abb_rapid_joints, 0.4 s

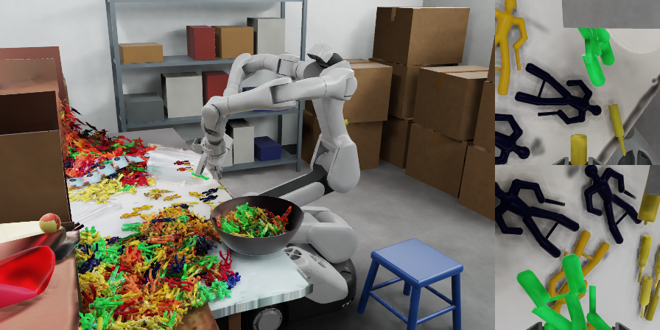R joints 31 -75 -131 -133 -35 -9 35, 511 -140 90, 50 33 -80, 31 80 52, 39. L joints -24 26 110 -77 -120 61 -6, 448 -53 93, -18 -46 -87, -62 -63 46, 7. Camera 975 1743 833, -33 -88 -34, -94 35 0
T_ROB_R: MoveAbsJ [31.3,-75.3,-131.4,-132.7,-34.9,-8.7,34.7], vmax, fine, tool0;
T_ROB_R: g_MoveTo 38.5;
T_ROB_L: MoveAbsJ [-23.9,26.2,109.8,-77.2,-120.1,61.1,-6.1], vmax, fine, tool0;
T_ROB_L: g_MoveTo 7.2;

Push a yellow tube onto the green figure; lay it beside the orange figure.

T_ROB_R: MoveAbsJ [29.2,-77.2,-131.7,-136.2,-33.7,-15.3,33.2], vmax, fine, tool0;
T_ROB_R: g_MoveTo 31.4;
T_ROB_L: MoveAbsJ [-23.7,23.1,109.8,-73.4,-119.3,61.2,-7.9], vmax, fine, tool0;
T_ROB_L: g_MoveTo 0.4;
